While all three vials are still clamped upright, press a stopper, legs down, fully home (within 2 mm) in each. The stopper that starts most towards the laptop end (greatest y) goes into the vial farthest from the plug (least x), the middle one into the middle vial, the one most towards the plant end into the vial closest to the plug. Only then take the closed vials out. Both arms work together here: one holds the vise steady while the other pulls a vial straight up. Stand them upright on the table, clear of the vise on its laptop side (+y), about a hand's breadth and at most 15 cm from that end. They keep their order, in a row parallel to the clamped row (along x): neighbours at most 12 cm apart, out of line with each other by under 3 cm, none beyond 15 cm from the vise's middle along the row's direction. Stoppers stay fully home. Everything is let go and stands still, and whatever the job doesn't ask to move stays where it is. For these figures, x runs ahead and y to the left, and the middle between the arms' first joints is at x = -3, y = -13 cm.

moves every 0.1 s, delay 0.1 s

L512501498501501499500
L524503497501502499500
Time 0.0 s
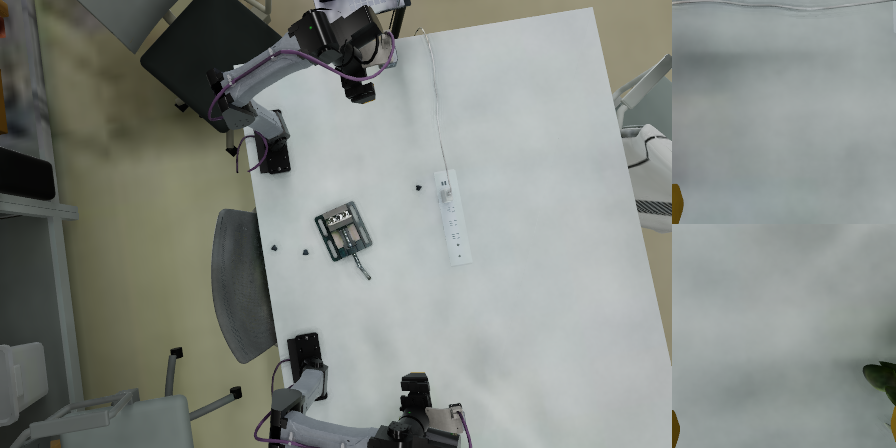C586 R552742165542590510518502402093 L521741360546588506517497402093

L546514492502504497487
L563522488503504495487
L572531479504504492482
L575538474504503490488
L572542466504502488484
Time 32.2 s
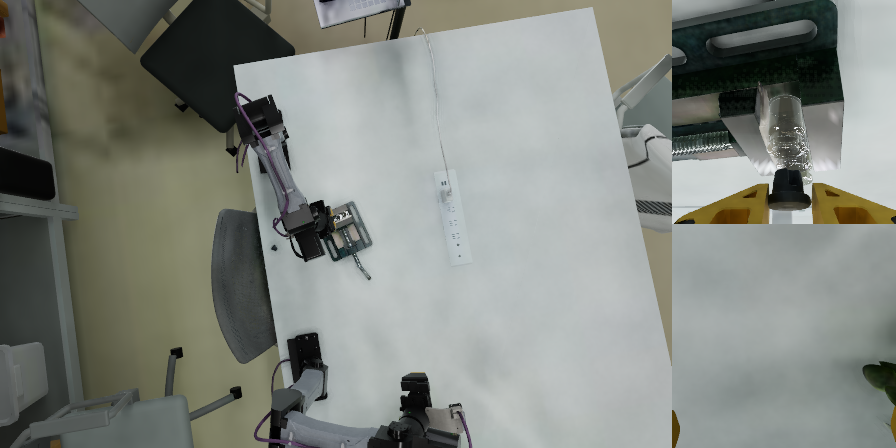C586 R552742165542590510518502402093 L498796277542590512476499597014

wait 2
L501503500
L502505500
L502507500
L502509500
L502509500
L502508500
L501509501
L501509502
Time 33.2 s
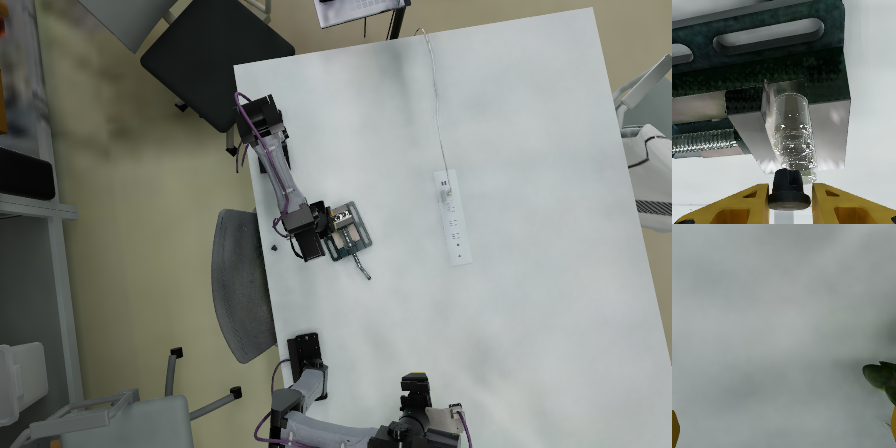C586 R552742165542590510518502402093 L498796276543590510476500597015

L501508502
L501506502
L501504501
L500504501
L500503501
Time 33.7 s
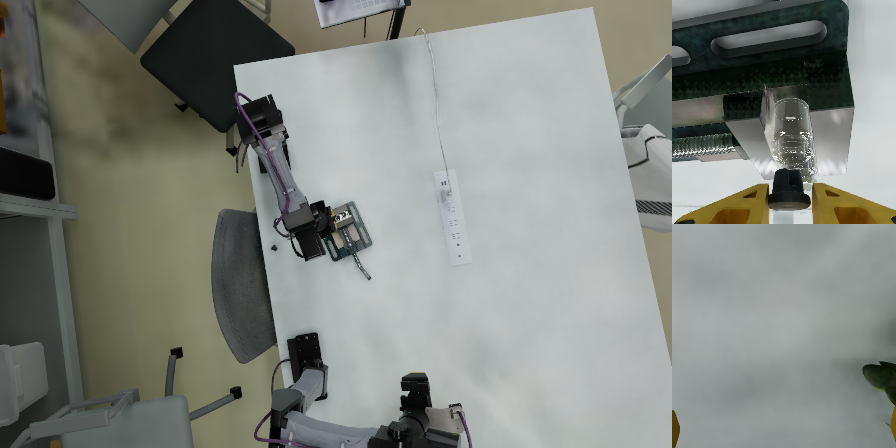C586 R552742165542590510518502402093 L499797276543590510475501597015

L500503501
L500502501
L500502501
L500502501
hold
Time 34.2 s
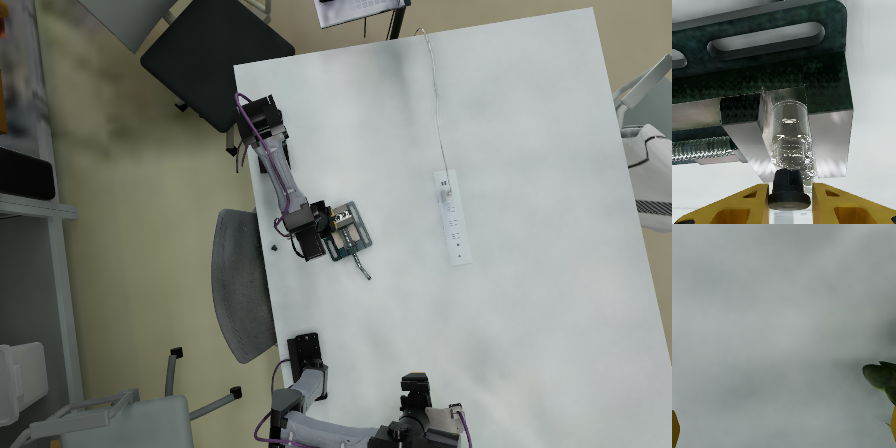C586 R552742165542590510518502402093 L499798276543590510476500597015

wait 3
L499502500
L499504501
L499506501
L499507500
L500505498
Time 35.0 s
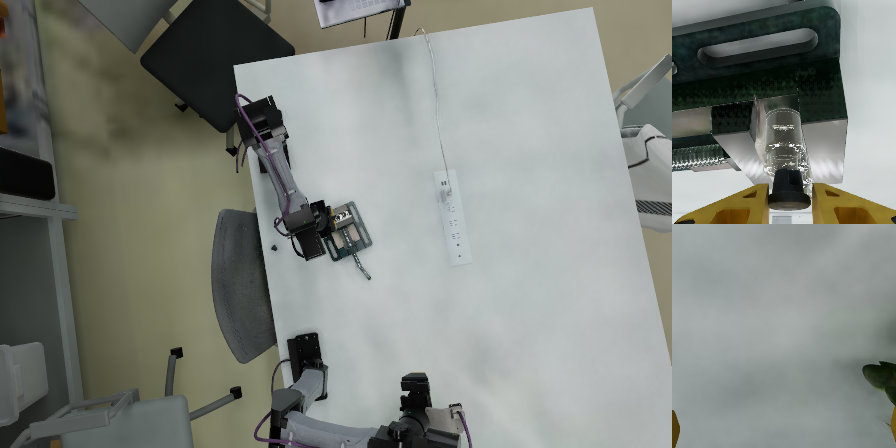C586 R552742165542590510518502402093 L499799277542590512476499597015

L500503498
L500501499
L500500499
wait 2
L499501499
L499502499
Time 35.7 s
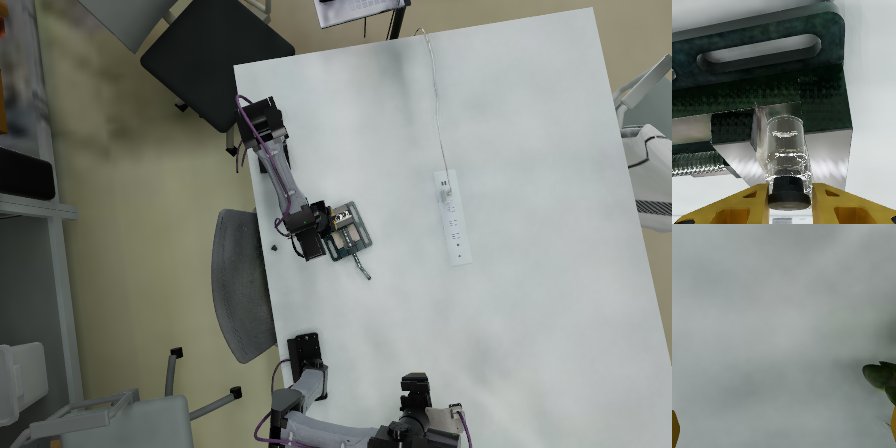C586 R552742165542590510518502402093 L499800277543590511476499597015

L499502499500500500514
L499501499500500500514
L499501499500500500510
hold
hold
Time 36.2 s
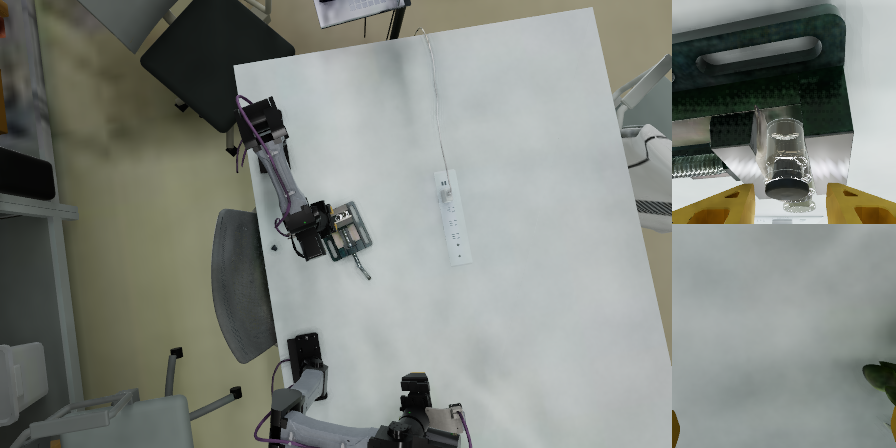C586 R552742165542590510518502402093 L499800277543590511476499597028

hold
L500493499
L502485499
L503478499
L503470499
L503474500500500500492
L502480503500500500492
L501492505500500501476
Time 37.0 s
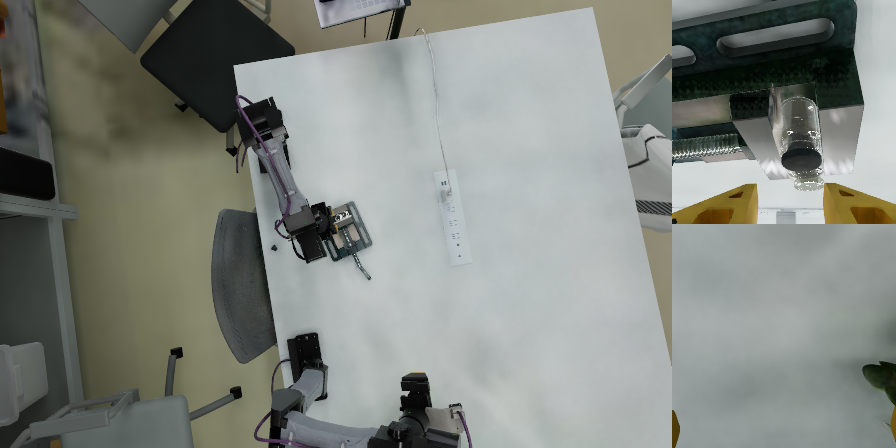C586 R552742165542590510518502402093 L499797275543590511476500597021

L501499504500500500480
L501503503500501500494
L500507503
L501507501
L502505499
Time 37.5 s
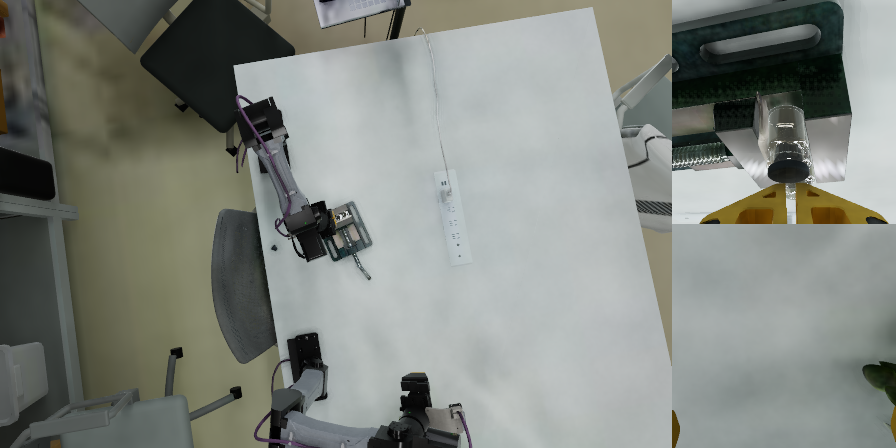C586 R552742165542590510518502402093 L499799277542590512476498597000

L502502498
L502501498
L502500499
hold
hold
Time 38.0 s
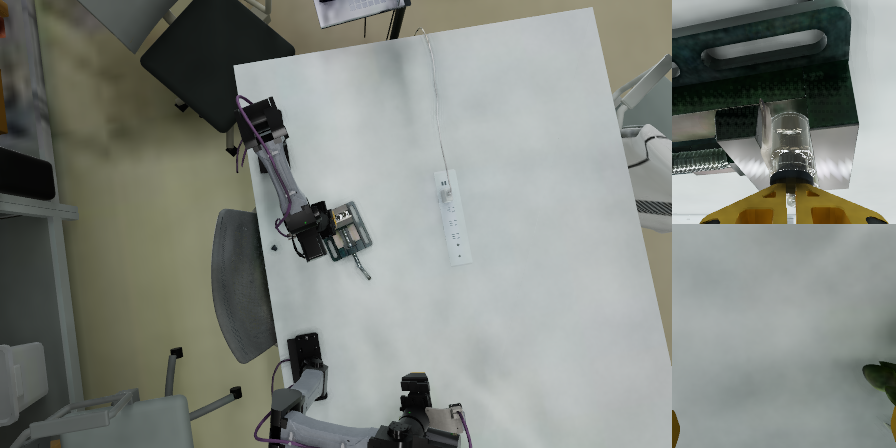C586 R552742165542590510518502402093 L499800276543590511476500597000

hold
L501487501
L501474501
L491473493491485502514
L481474485483471504508
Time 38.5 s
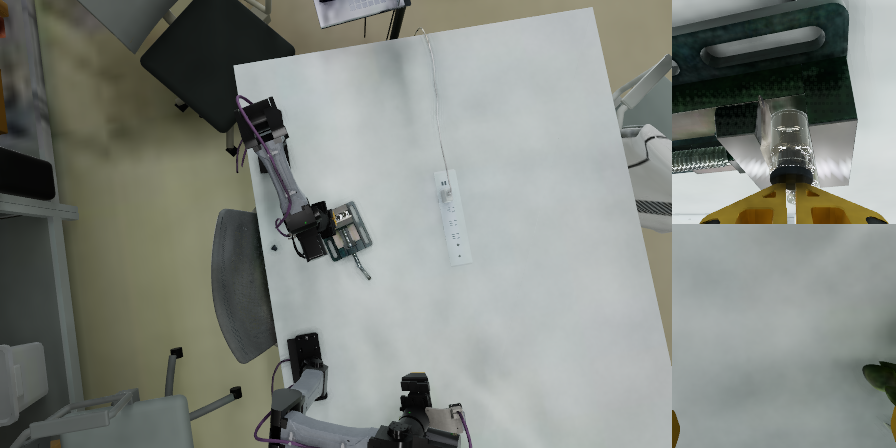C586 R552742165542590510518502402093 L499798276542590511475500597003

L468482480475456506511
L458491478473446508505
L453497478473439511513
L453501479474434513508
L452502480476431514511
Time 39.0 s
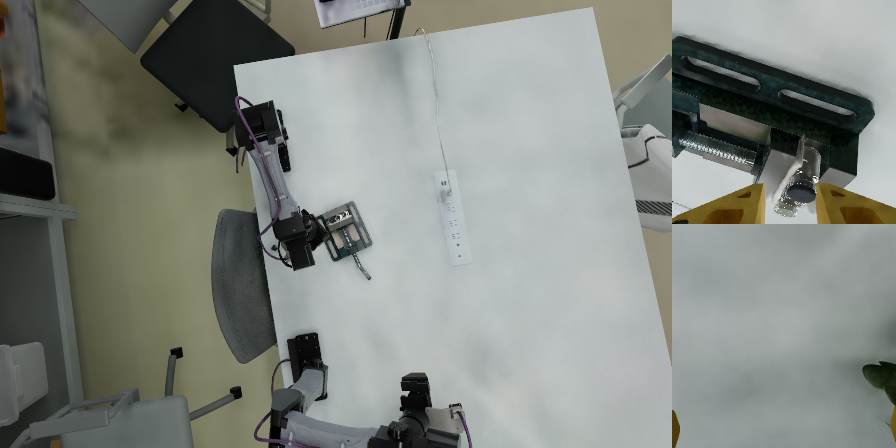C586 R552742165542590510518502402093 L489796267533594504432521570020

L450502481478429514508
L448501481482428514512
L448501482484427515508
L448502485488426515500
L448503487490426515500
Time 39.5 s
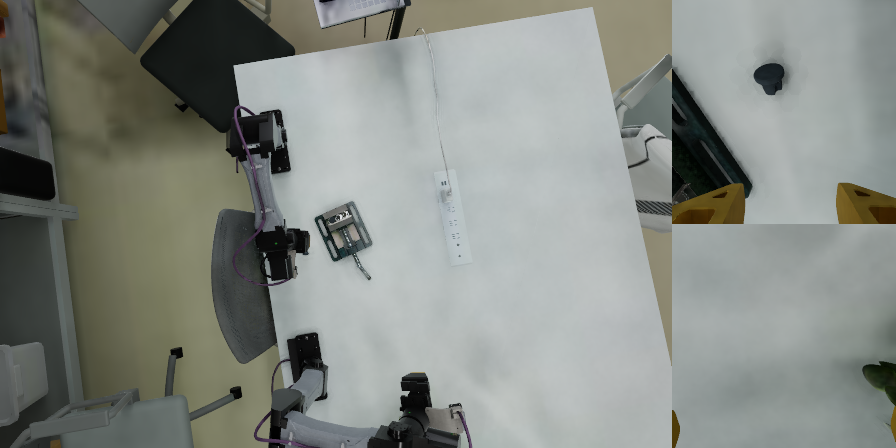C586 R552742165542590510518502402093 L471800260517598501402517495037

L453503489494433514500
L458503491496441512500
L469503491497454509500
L476503491498464507500
L485500491497476505500
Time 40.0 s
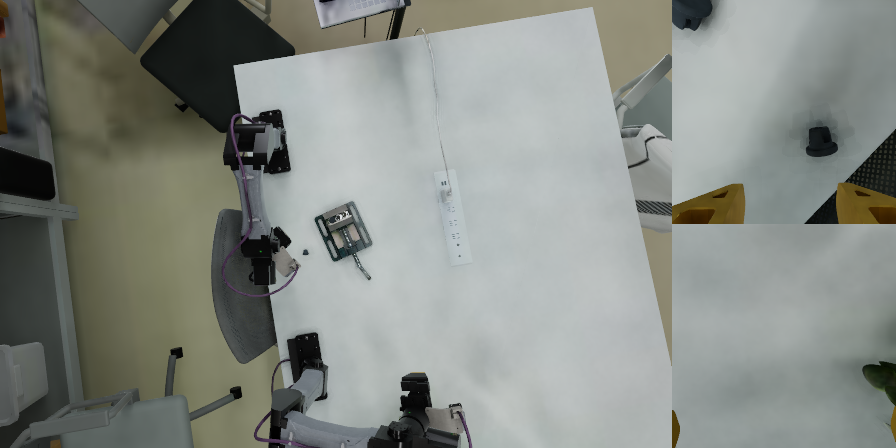C586 R552742165542590510518502402093 L455804258503600504429505430037

L490498491497485503500
L493496492497492502500
L494496493498495501500
L494496493498497501500
L495496494498498501500
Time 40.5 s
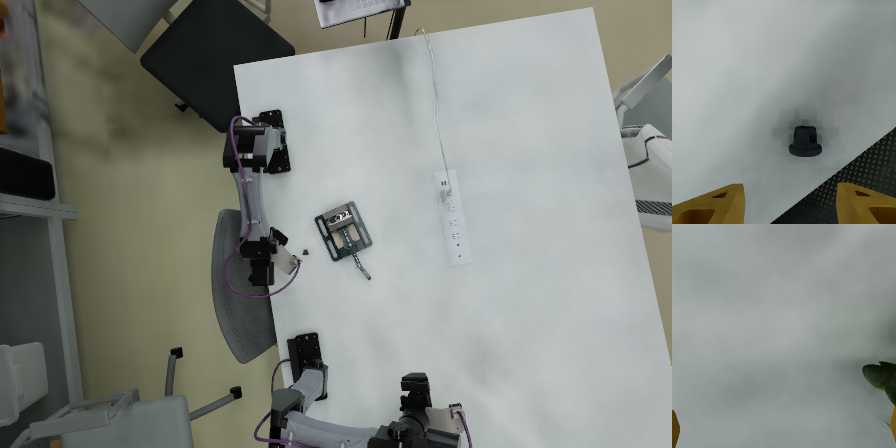C586 R552742165542590510518502402093 L454805258501600503437503422037

L496495494
L498495494
L499496495
L499498497
hold
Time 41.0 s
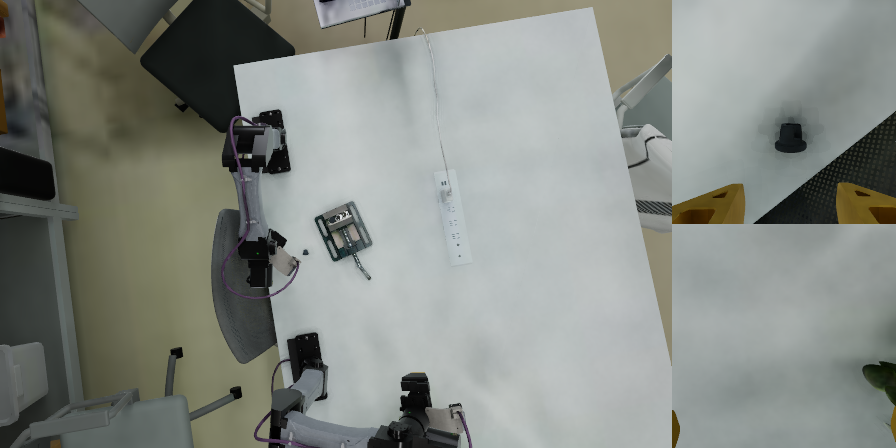C586 R552742165542590510518502402093 L453804256500600501439501421037

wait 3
L500509501
L499518501
L499525502500501500493
L498529505501502500493
L499527507501501500494
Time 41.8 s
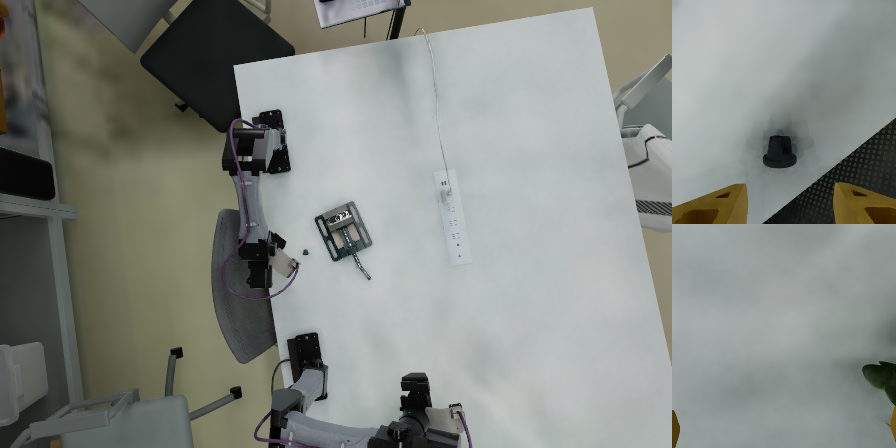C586 R552742165542590509518502402093 L452807255500600500438500421032

L499522505
L500515504
L500511505
L500509506
L500508508
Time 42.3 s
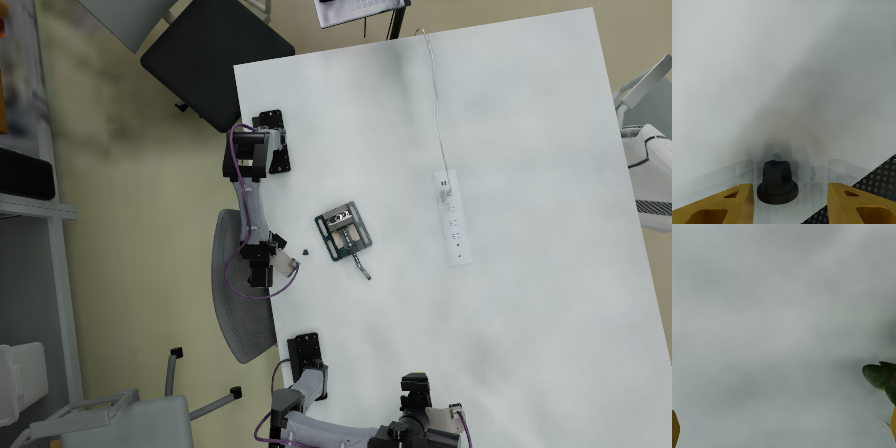C586 R552742165542590509518502402093 L452812254500600499438499422029

L500508509
L500508509503501499500
L500506508
L501504504
L501502503
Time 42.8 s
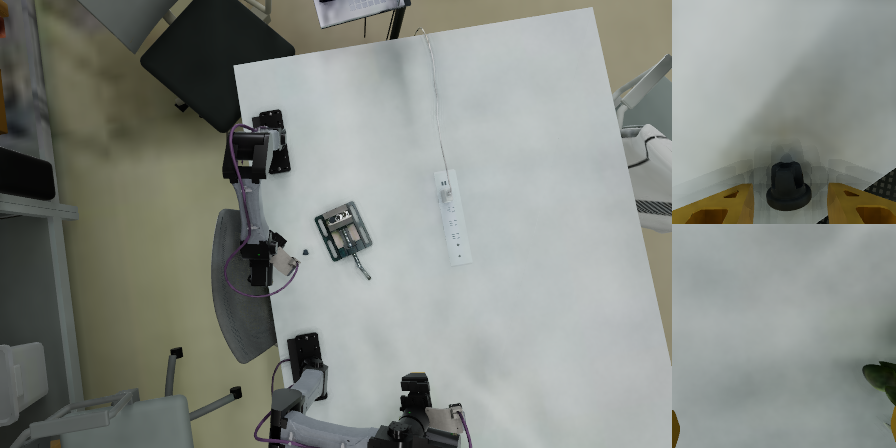C586 R552742165542590509518502402093 L452814256500600501438501422029

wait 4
L502499499
L503500498
L503500498
L502499498
L501499498
L501499498
L501499498
L501499498
L501498498
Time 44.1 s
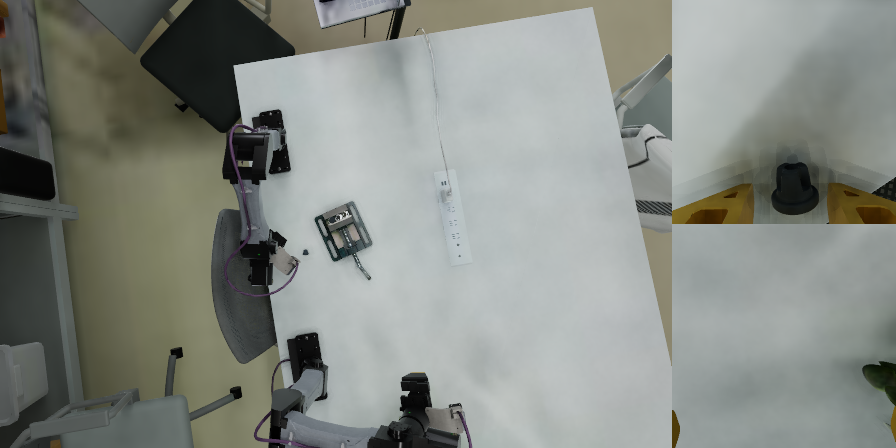C586 R552742165542590509518502402093 L452815257500600502437501422029

L501498497
L501498497
L501498498
L501498497
L501498498
L501498498
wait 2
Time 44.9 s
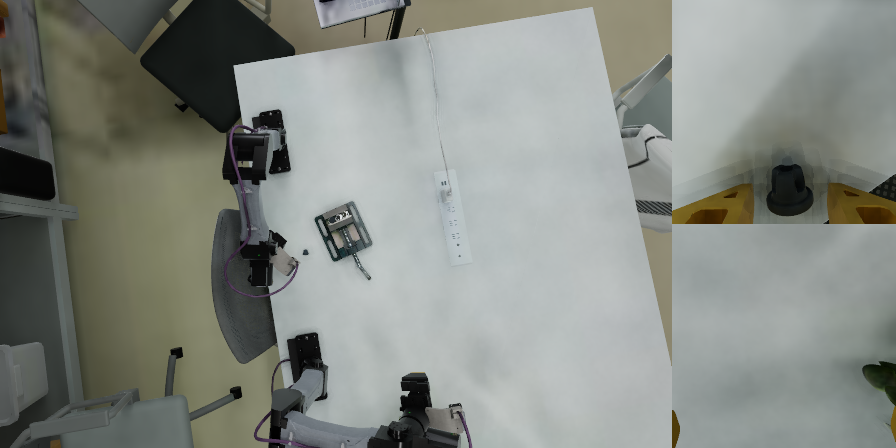C586 R552742165542590509518502402093 L452814256500600501437501422029

hold
hold
hold
L501500501500500500481
L501500501500500500481
L500500501500500500490
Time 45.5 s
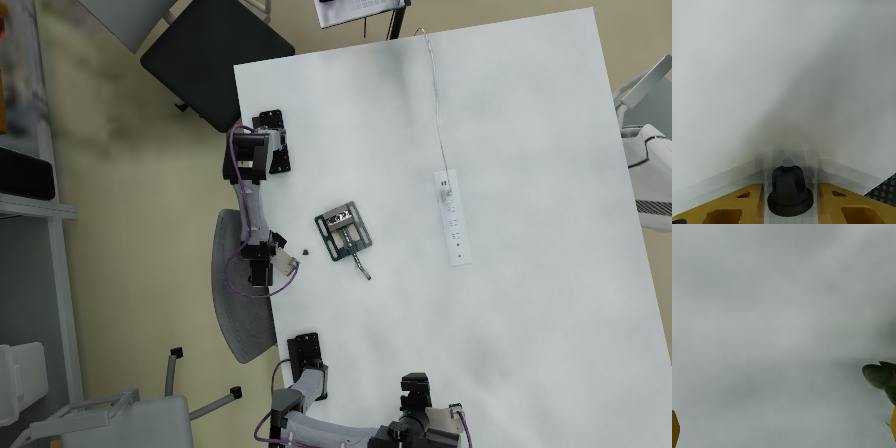C586 R552742165542590509518502402093 L452814256500600501437501422017

L500500501500500500495
L500500501500500500495
hold
L500489501500501500505
L500477501500503500500
L500476502500519500500
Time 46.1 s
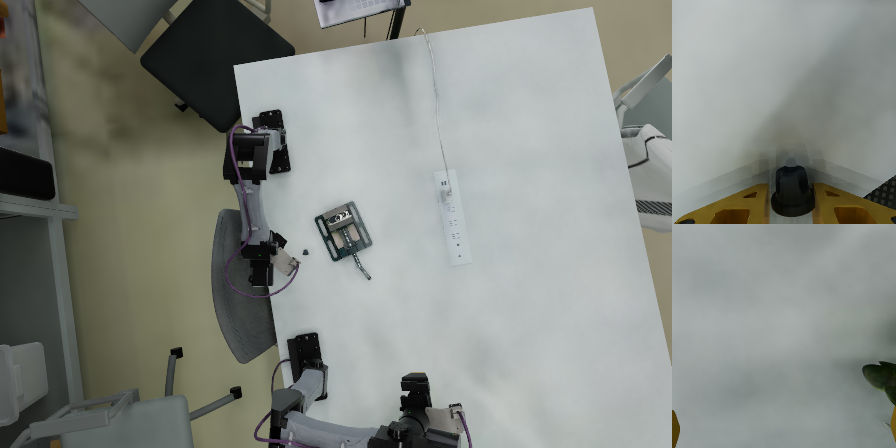C586 R552742165542590509518502402093 L452814256500600501437501422014

L500477502500534500500
L500483504500549500500
L500487504499559500500
L500491502499563501500
L500494502498565501500
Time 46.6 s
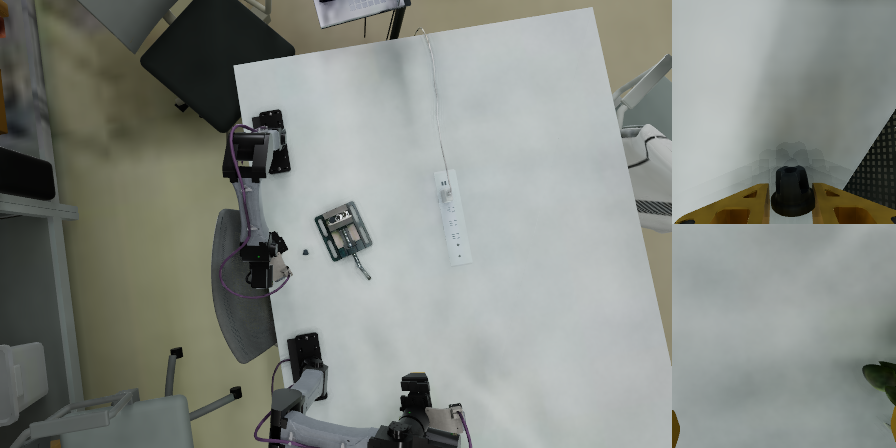C586 R552742165542590509518502402093 L452811256500600503409501458014

L500497502498559501500
L500501502498552501500
L500506502498540501500
L500511502498530501500
L500509501498518501500
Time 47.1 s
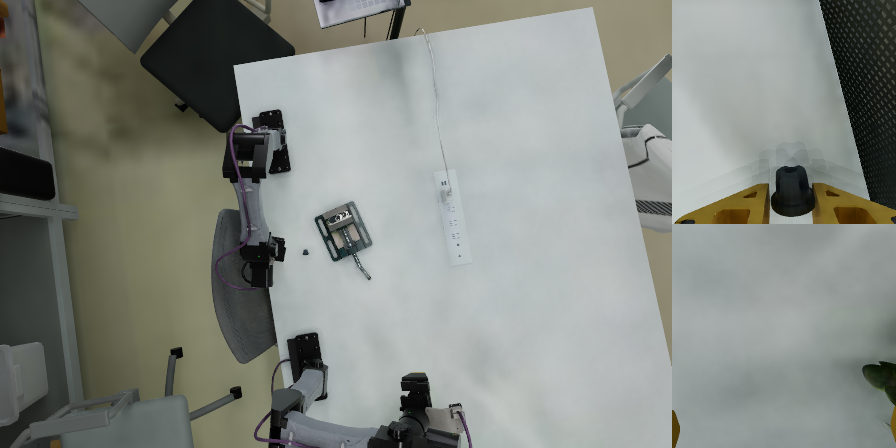C586 R552742165542590509518502402093 L452812257500600503402499520014

L500506500498510500500
L500504499498505500500
L500504501498503500500
L499504501
L499504502
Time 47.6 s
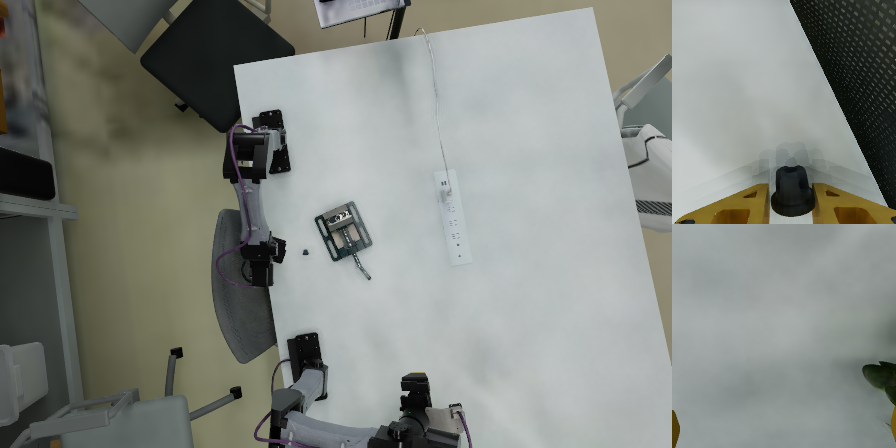C586 R552742165542590509518502402093 L453813256500600502405499532014

hold
hold
hold
hold
hold
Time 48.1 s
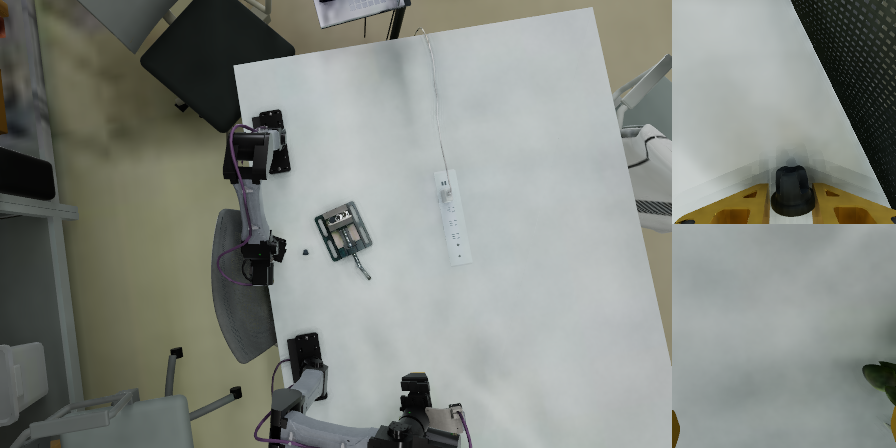C586 R552742165542590509518502402093 L453814257500600502405499533014

hold
hold
hold
L500499500500500500520
L500499500500500500520
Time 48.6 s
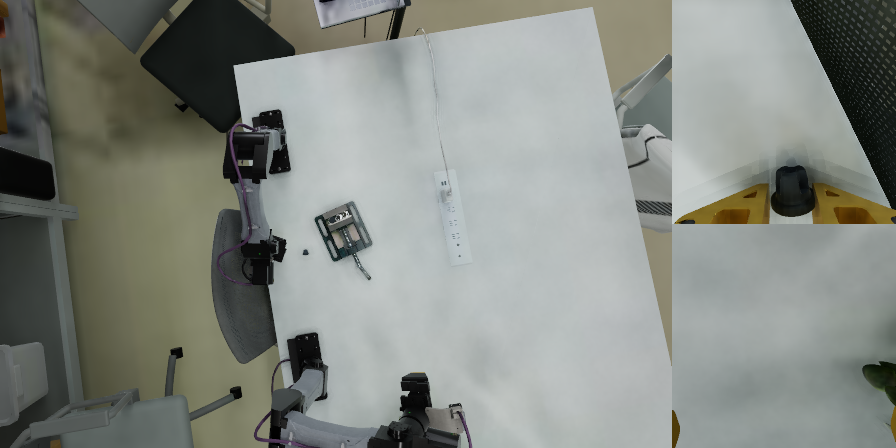C586 R552742165542590509518502402093 L453814257500600501405500533018

L500499499500500500513
hold
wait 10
L500487500
L500475500500500501500
L502473501486497508506
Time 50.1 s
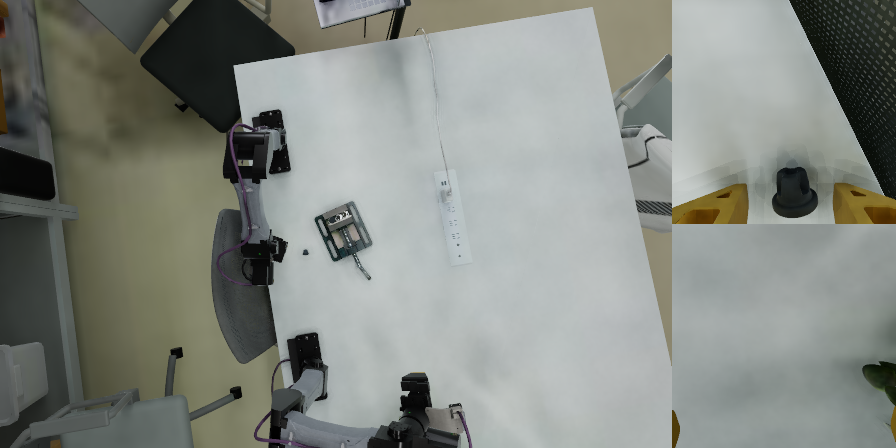C586 R552742165542590509518502402093 L453813257500600501405500533034

L505475503471495516506
L507483508458496521509
L503489501448498523506
L496490490447503518500
L492486482448506514500
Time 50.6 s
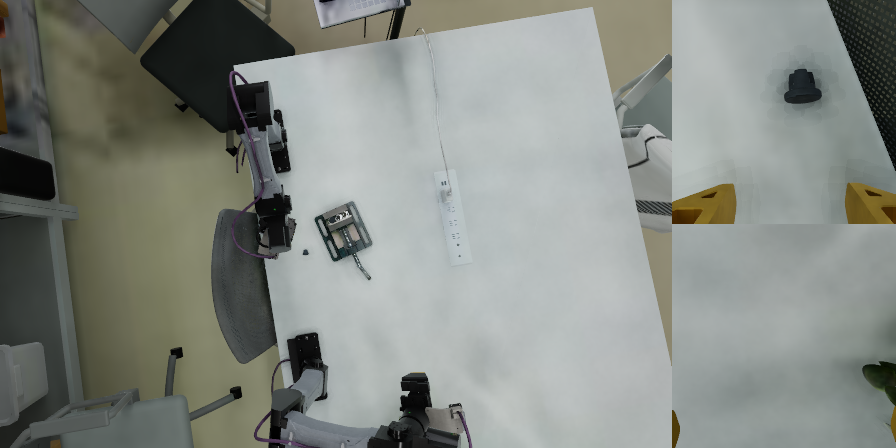C586 R552742165542590509518502402093 L457809268484592464403493525045

L491482475455507509500
L492482475462507506500
L494481476472506503500
L496482479480504502500
L497483483485503501500
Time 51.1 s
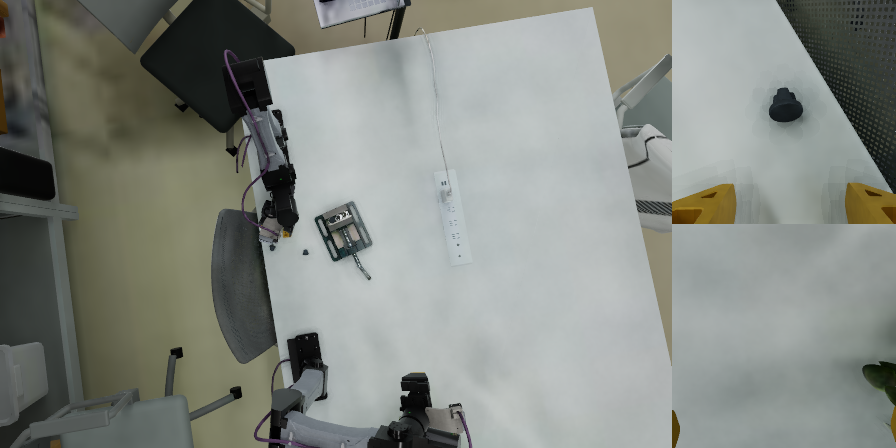C586 R552742165542590509518502402093 L455809266477575438405496530045

L497487488489502501500
L497490492491502501500
L497491493492502502500
L497493494493502501500
L499494494494501501500
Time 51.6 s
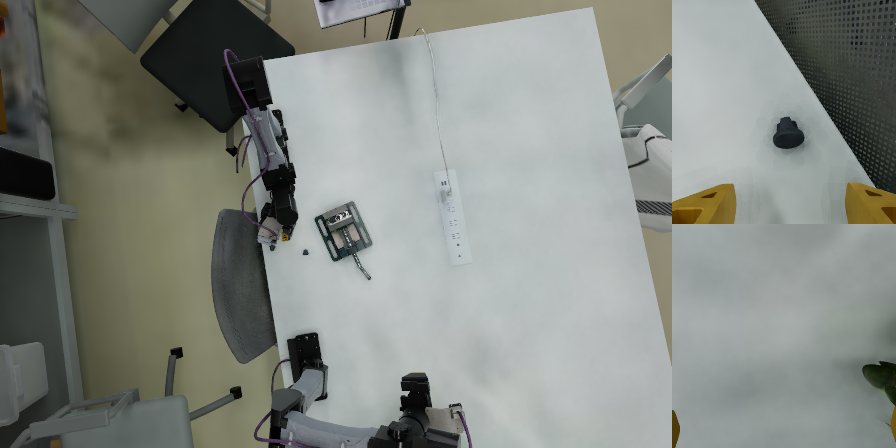C586 R552742165542590509518502402093 L454806263476570433405497532045

L500495495496500500500
L501497497
L501499499
hold
hold
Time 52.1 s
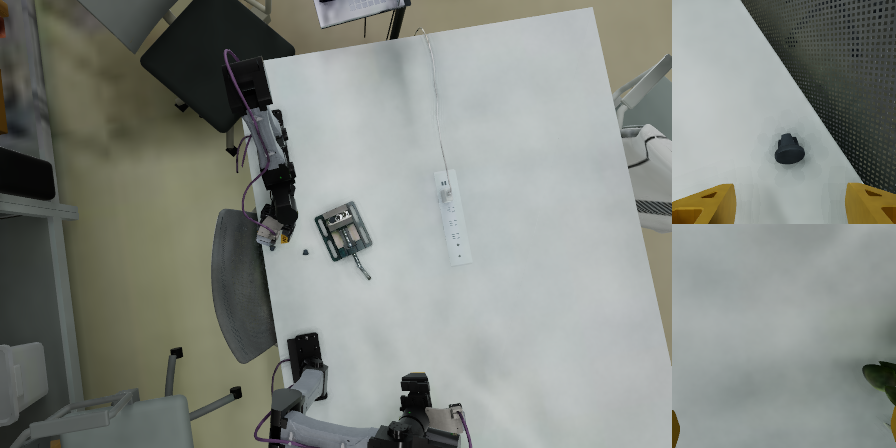C586 R552742165542590509518502402093 L454805262475567430406499533045

hold
L497507494501495500500
L494513487501490500500
L494519483501489500500
L497523483502488500500
L503519485500489499500
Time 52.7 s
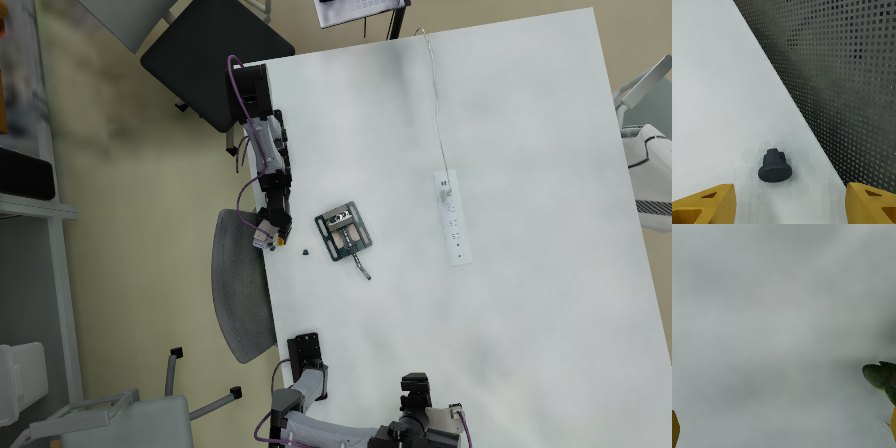C586 R552742165542590509518502402093 L451809259477567430404498529045

L503514486499492499500
L503508490498494498500
L503505493499496498500
L503503496500497498500
L502505498501497499500
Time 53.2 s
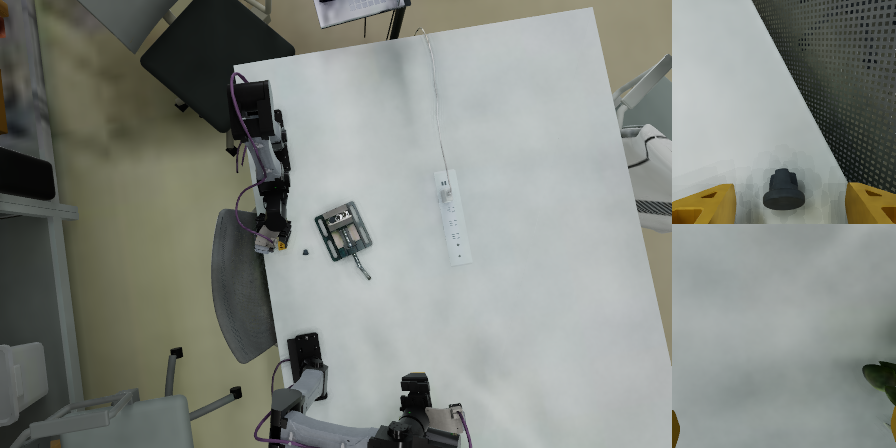C586 R552742165542590509518502402093 L451812256481566427403498523045

L502506499502497499500
L502506499502498499500
L501506500
L501504499
hold
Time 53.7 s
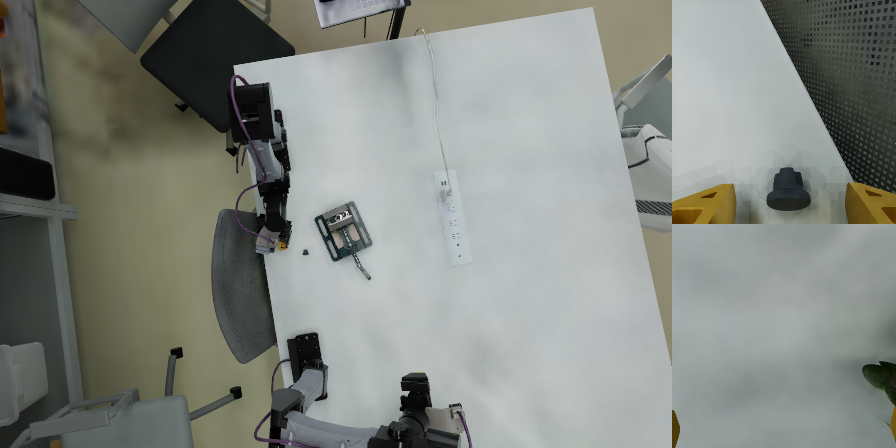C586 R552742165542590509518502402093 L452813256483567428402498521045

hold
L500498498
L500498498
L500498498
L499498498
L500498498
L500498498
L500498498
L500498498
L500498498499500500464
L500498498499500500464
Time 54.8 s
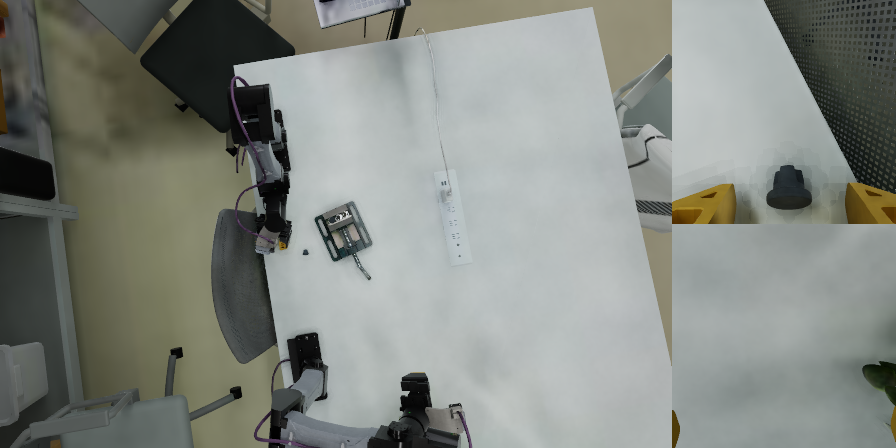C586 R552742165542590509518502402093 L452814256483567428402498521027

L500499499499500500482
hold
hold
hold
L500489500501500499505
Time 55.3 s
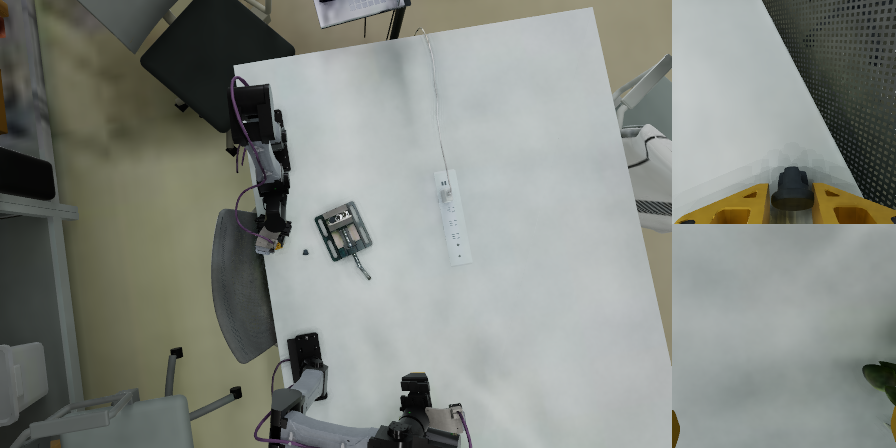C586 R552742165542590509518502402093 L452813256484567427402499521014

L501478499
L519469497506503486500
L538468497512505473500
L557479508523511461500
L569493524533514453500
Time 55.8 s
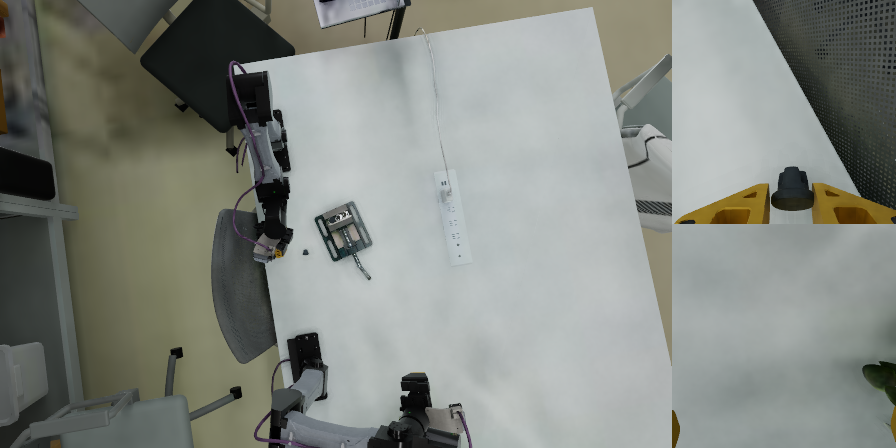C586 R552742165542590509518502402093 L458800248490566426404512523014

L570503543543521452500
L567508554550526454500
L562510564556530460500
L558508571559533465500
L551506576560536472500
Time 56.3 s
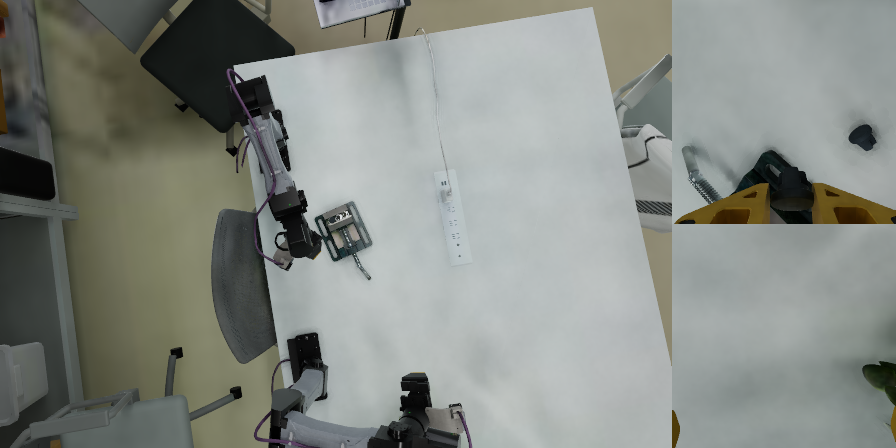C586 R552742165542590509518502402093 L485791252521586454428546553014

L546504577560537478500
L535508572556533486500
L526511566551530492500
L513516554540523497500
L506519545531516499500
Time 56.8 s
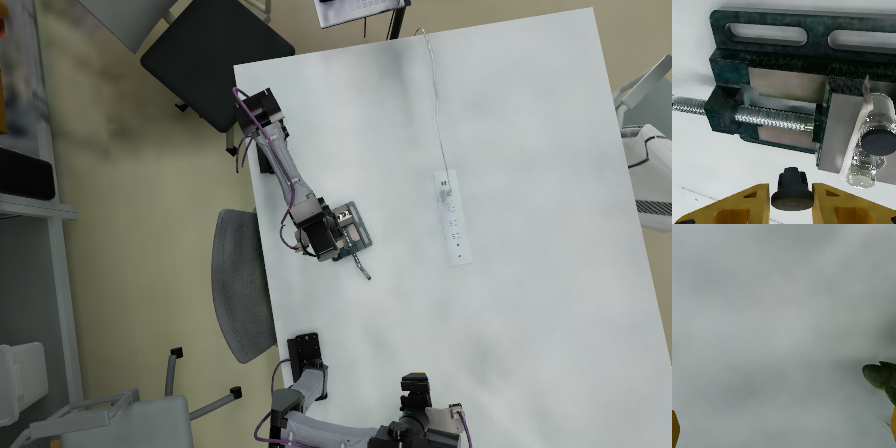C586 R552742165542590509518502402093 L503791268536593492464522591014

L500514535522510501500
L497512531517506502500
L495512530515503503500
L494512529514502503500
L494512529514501503500
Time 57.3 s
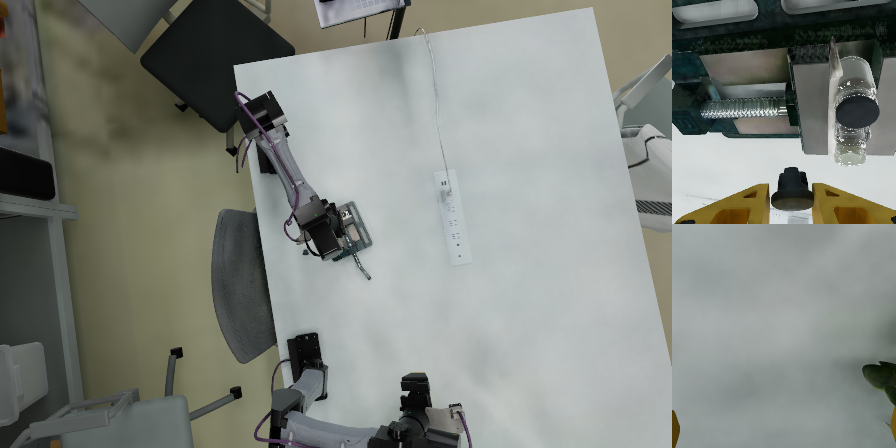C586 R552742165542590509518502402093 L505793271538592498474513596014

L494512529514501503500
L494510526512501503500
L494506520510501503500
L495504514507500503500
L497501508504500502500
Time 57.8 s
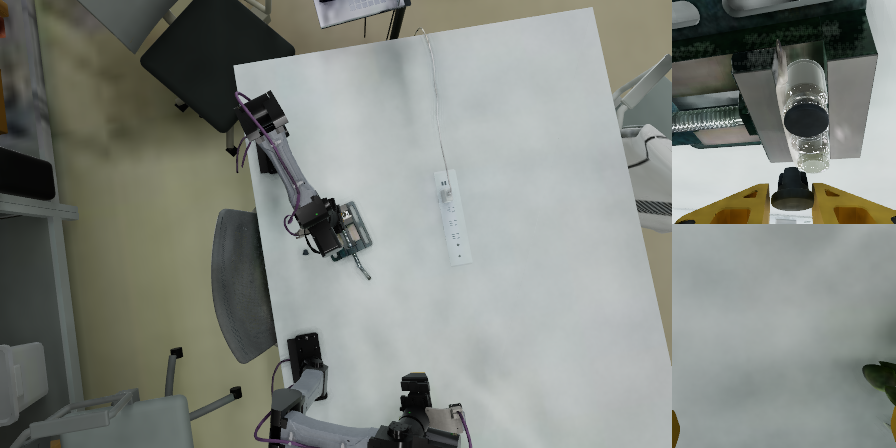C586 R552742165542590509518502402093 L504795277537593506475503597014

L498501504
hold
hold
hold
hold
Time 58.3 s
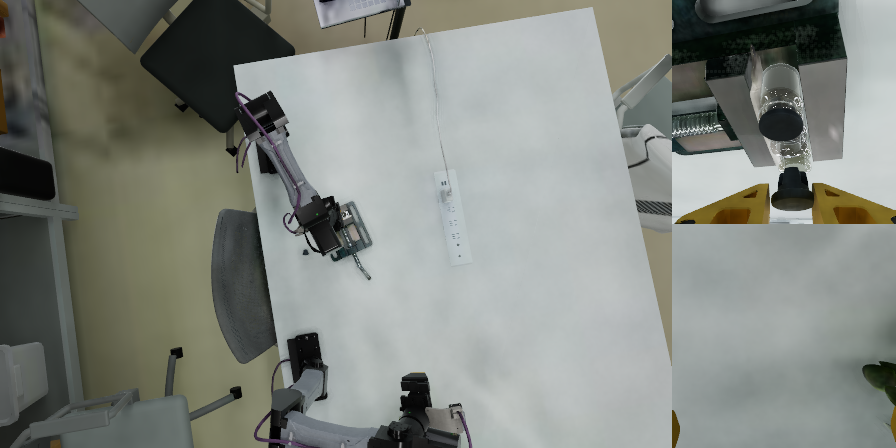C586 R552742165542590509518502402093 L503796279535593509475500597014

L500502499
L500504499
L501507498
L501508498
L502506496
L503503495
L503501493497500498500
L503501493497500498500
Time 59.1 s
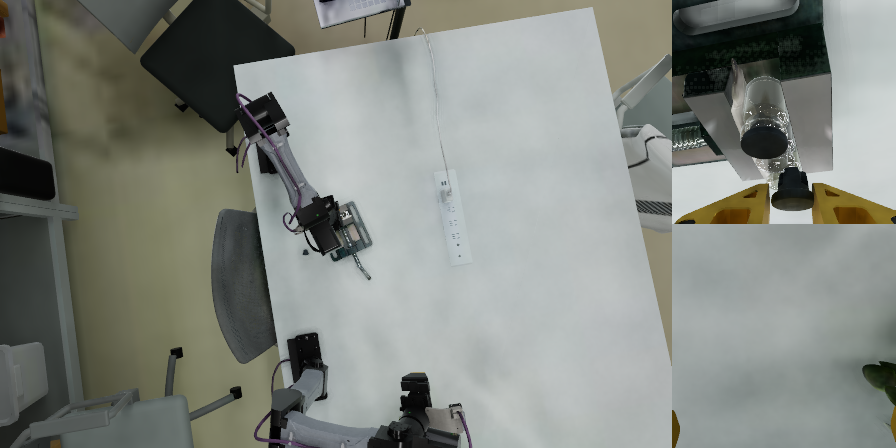C586 R552742165542590509518502402093 L503798280534593512475497597014

L503501493497500498500
L503501493497500498500
L503501493497500499500
L502500495
L501500496
L500500498
